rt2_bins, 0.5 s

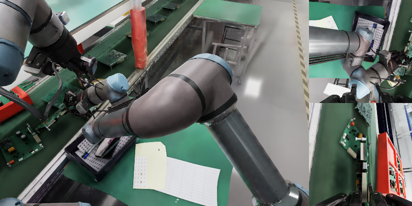R 464 394 116, -5 84 -53, 20 53 82, 13. L 349 189 410, 43 -10 -90, 23 97 1, 33. Camera -100 -66 756, 71 9 -70, 12 -99 0

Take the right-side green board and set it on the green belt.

0 129 127 114 128 126 126 255 128 128 128 128 128 128 157
